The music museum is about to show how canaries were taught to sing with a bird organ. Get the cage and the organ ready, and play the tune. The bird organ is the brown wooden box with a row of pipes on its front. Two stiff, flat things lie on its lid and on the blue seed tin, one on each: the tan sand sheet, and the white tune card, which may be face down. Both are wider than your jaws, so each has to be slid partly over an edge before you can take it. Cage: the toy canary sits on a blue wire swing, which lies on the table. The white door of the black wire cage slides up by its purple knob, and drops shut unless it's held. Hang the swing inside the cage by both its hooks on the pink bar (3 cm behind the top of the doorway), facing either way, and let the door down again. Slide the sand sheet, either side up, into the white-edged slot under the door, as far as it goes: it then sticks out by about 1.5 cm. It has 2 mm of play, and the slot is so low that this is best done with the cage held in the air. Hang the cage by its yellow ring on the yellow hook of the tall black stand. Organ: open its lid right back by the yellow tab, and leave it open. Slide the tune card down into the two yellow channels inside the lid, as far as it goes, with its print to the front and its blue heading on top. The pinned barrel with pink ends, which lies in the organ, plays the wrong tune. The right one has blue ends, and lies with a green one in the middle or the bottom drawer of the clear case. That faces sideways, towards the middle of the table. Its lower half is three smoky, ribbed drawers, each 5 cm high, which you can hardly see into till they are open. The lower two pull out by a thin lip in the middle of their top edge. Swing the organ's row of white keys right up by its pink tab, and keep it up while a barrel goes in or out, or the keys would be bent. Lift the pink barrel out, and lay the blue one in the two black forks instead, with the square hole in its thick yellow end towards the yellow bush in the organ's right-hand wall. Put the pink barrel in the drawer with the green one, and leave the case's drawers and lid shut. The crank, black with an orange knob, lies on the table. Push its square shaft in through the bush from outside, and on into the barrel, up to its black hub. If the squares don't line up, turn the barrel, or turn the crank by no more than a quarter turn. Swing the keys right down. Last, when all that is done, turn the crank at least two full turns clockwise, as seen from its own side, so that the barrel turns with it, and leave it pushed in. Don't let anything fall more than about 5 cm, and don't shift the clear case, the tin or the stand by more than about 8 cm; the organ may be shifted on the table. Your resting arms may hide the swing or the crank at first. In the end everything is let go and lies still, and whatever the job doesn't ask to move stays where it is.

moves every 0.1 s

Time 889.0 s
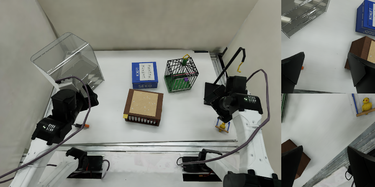C560 R589673329522589540559521422088 L437657340495548588596478517087

R502503500500495499500 L514498505501499495500
R504505499499489498500 L528497511503498490500
R506508499499484498500 L540494516504496485500
R506505500500486498500 L530491515505494487500
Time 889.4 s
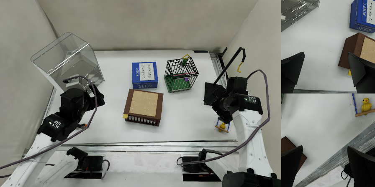C560 R589675328519590539564519425088 L446660341501551586595473515087

R506504502501484497500 L528487517507492485500
R505504504501481496500 L530483519508491483500
R506505504501479496500 L538481520509492480500
R508506503501478495500 L545483521508494480500
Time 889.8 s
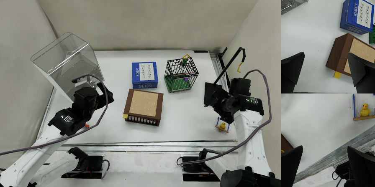C560 R591676327515590541574517435088 L456663344503551586591463519087

R509507502501478495500 L545482521508494480500
R510508502500477495500 L545479521508494480500
R511508502500477495495 L546476522508495480500
R511508503500477495495 L547476522508495480500
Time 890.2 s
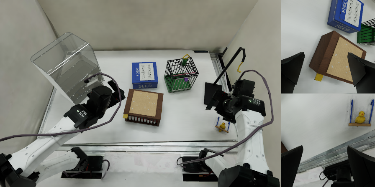C560 R593679326510590541585513449086 L470665347508552585585452521087

R510508502500478496500 L547478522507495481500
R510508502500479496500 L548480521507495481500
R510507502501479496500 L548480521507496481500
R509508502501479496500 L547480520507496481500
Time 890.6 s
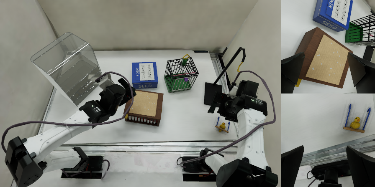C560 R596681326506591541593510464084 L484668351514551585579442522087

R509508502500479496500 L548480520506496481500
R509508502500479496500 L549479520506496480500
R509508502500480496500 L549479520506496480500
R508508500500480497500 L549480520506496481500
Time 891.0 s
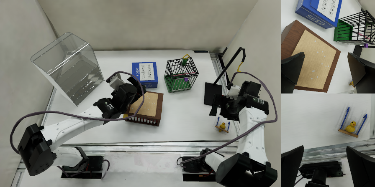C560 R599683325502592540598507480084 L497670355519550585571433523087

R507508498499480497500 L550481519506496481500
R506509496498480498500 L549480519506496481500
R506510496498480498495 L549481519505496481500
R506510496498480498495 L549481519505496481500
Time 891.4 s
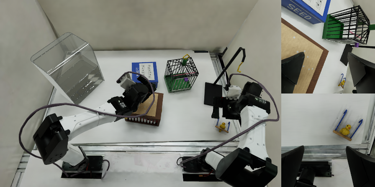C560 R602685324499592538600503496081 L511672358524548585562425525087

R506509496498480499500 L548481519505496481500
R506507498499480498500 L549482518505496481500
R508504499500479498500 L549483517504496482500
R508501501501480497500 L548483517504496482500
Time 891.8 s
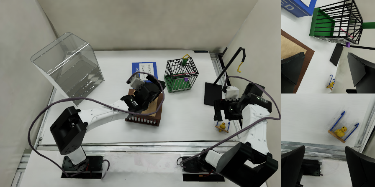C560 R604688323495593535599501512079 L525674362528545585552419526087

R508502501500480498500 L549483517504496482500
R508502501500480498500 L548485517504497482500
R508502501500480498500 L547485516504497482500
R508501501501480497495 L548486516503497482500
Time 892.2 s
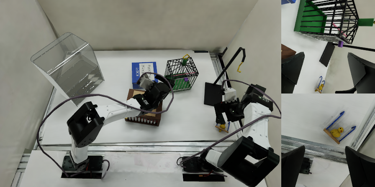C560 R607690322492594532596499528079 L538677365532542585542413527087

R508500502501480497500 L549485515503497482500
R508500502501480498500 L548484515503497483500
R509501500500481498500 L548486514503497483500
R511501500499480497500 L547488514502496483500
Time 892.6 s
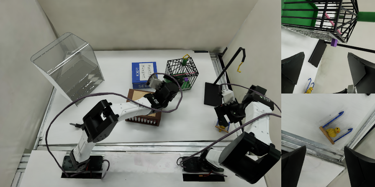C560 R609693322489595528590497543075 L553679369536539585531409528087

R511500500499481497500 L545489514502496484500
R511500500499480497500 L545487513503497484500
R511501499499482497500 L541484511503498486500
R510500499500483497500 L537481510503498487500
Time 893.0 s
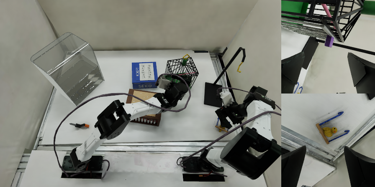C560 R612695321487596525582496557075 L566680373539535585520406529087

R508499500500486497500 L530480508503499489500
R510500499499483497500 L518482505503499493500
R512503498498480496500 L508487502502498496500
R511502498498483497500 L503489500501498498500
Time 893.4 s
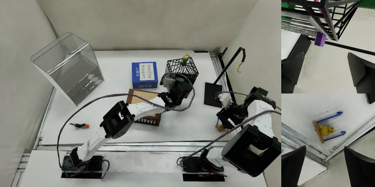C560 R614696321486597522572495569075 L571678374541531586514405528087

R511502498498483497495 L503489500501498498500
R510500498498483497495 L503489500
R510501497498483497500 L503488500502499498500
R508499497498487498500 L503490500
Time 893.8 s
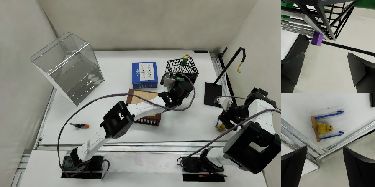C560 R617698320486597518562494578071 L572677374541530586513405527087

R506500497498488499500 L502494500
R505501497498490500500 L501496501
R505503497498489500500
R504502497499492500500
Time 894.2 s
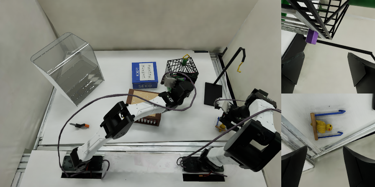C560 R618700320485598516555495584071 L572675374541529587512404526087

R503500497499494500500 L499503500
R501499498499497500500 L500502500
R501499498
R500499498
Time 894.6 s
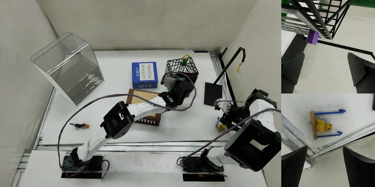C560 R618700320486598515552494585071 L572675374541529587512404527087

R500499498
R500499498
R500499498
R500498498
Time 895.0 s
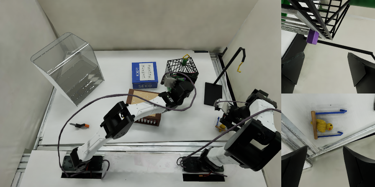C560 R618700319485598514551495586071 L572675374541529587512404527087

R500498499
R500498500
R501498501
hold
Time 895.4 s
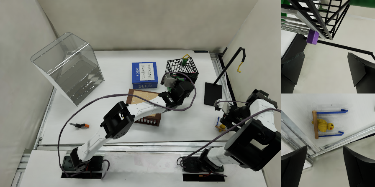C560 R618700319485598514551496586071 L572675374541529587512404527087

hold
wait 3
R498500498501508501500
R496499496503516501500
R495499492503524502500
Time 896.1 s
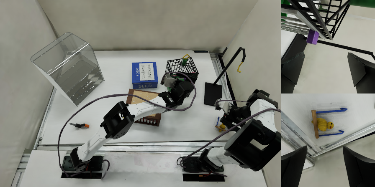C560 R619699319486598515556496583071 L572675374541529587512404526087

R492500490503529502500
R491501486502532502500
R490503484501533502500
R491503484501533502500
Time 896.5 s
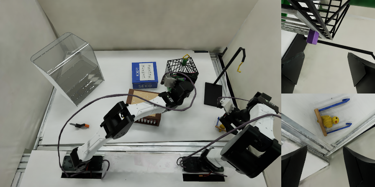C560 R617698314489598519576496565071 L572675374541529587512404526087

R491503484501534502500
R492503484501533502500
R492504485501532501500
R492504485501531501500
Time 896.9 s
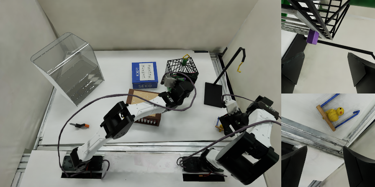C560 R615698309494598521591497541071 L572675374541529587512404526087

R492504486501531501500
R493504486501531501500
R494504486501530501500
R494505486501530501500
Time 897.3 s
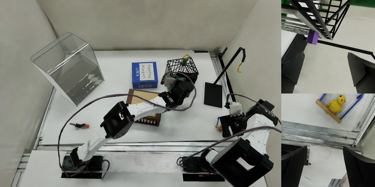C560 R613697305498597522599498515071 L572675374541529587512404526087

R494505486502530501500
R492505485501530501500
R490505483500530502500
R490504484499529502500
